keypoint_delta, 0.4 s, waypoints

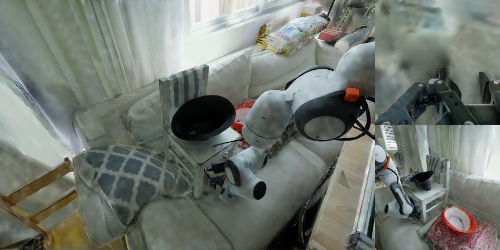R 74 895 512, -43 70 57, 90 27 34, 44. Camera 884, -5 69 73, 100 7 0

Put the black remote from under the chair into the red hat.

R534423467535504518462483491
